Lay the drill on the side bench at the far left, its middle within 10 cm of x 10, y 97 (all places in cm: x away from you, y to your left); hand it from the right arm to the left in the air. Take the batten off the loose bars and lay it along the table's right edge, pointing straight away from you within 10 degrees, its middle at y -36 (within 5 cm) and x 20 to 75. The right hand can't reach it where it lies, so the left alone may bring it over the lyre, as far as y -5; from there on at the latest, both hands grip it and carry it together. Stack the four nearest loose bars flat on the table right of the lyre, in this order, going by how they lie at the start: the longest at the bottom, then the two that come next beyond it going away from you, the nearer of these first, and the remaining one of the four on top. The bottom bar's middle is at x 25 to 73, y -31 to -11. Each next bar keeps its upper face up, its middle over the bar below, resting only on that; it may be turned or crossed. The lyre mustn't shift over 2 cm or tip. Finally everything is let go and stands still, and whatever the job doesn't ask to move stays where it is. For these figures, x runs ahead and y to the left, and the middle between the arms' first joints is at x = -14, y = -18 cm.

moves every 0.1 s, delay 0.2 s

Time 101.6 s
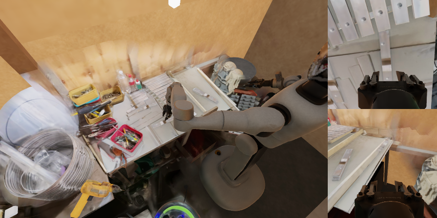C554 R681733480439558555566499575045e785622419 L502754407474596490534500406045e524638336

hold
hold
L498507500
L499513500
L500519500
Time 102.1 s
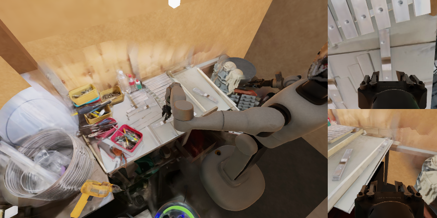C554 R681733480439558555566499575045e785622419 L501754406474596490535500406045e524639336

L499521501
L499521500
L499520499
L499516500
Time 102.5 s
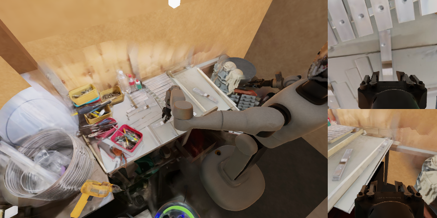C554 R681733480439558555566499575045e785622419 L501762406474596490535500406045e524641338

L499512500
L499508501
L500506500
L500503501501500500460e500505498
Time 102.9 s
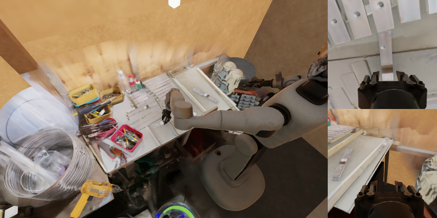C554 R681733480439558555566499575045e785622419 L501768406474596490535500406045e525644340

L501502500500500500460e500505497
L500500500500500500464
L500500500500500500470
L500499500500500500470
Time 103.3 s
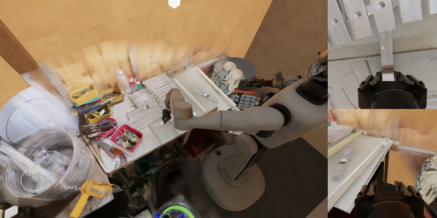C554 R681733480439558555566499575045e785622419 L501768407474596491536500407030e525644340

L500499501500500500470
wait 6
L499494500
L498489499
L496482498
L495478497
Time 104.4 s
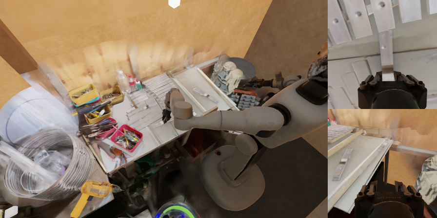C554 R681733480439558555566499575045e785622419 L501767406474596490536500407030e525644340

L494475497
L494474497
L495476497
L495479498
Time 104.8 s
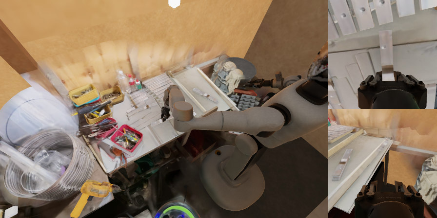C554 R681733480439558555566499575045e785622419 L499758405474596490536500407030e524640336

L498489498
L500497500
hold
hold
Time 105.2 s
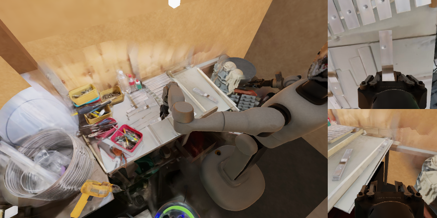C554 R681733480439558555566499575045e785622419 L497751405474596491536500407030e524637333

hold
L504492502
L508483506
L513477513501502500490
L518477517501503500490
L523482520500505500490
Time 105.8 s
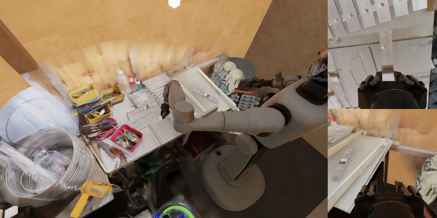C554 R681733480439558555566499575045e785622419 L499747406474596490536500407030e524636333

L525488522500506500490
L527493521500508500490
L528496521501509500490
L529498522501510500490
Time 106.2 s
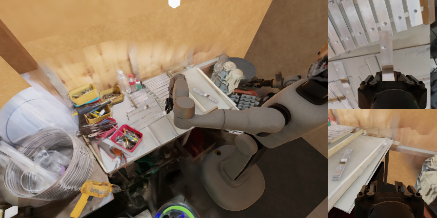C554 R681733480439558555566499575045e785622419 L508741414474596492529500404030e524634337

L529500522500511500490e503491521
L529500522500511500490e504491522
L527500521500511501490
L527500521500511500490
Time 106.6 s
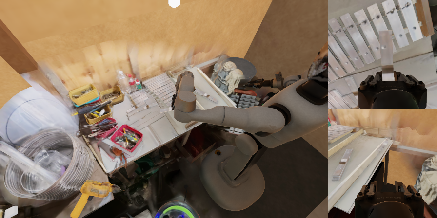C554 R681733480439558555566499575045e785622419 L520740422473596496515500401030e526632345

L529501521500511500490
L529501522501511500490
L530501522501511500490
L529501521500511500490
